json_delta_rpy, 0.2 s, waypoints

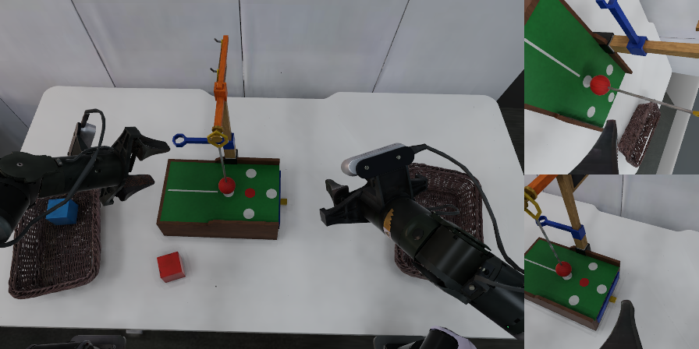R 258 -163 357, 74 28 -61, 35 -94 -1, 61. L 327 179 293, 48 -63 -61, 39 -48 79, 77. Camera -20 -15 884, 48 -1 -88, -1 -100 1

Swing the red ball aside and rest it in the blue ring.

{"right": {"position": {"x": -26.8, "y": -28.7, "z": -20.1}, "rotation": {"roll": 1.0, "pitch": -2.7, "yaw": 2.9}, "grip": 0.63}, "left": {"position": {"x": 11.9, "y": -18.0, "z": -24.0}, "rotation": {"roll": -7.9, "pitch": 16.0, "yaw": 5.3}, "grip": 0.73}}
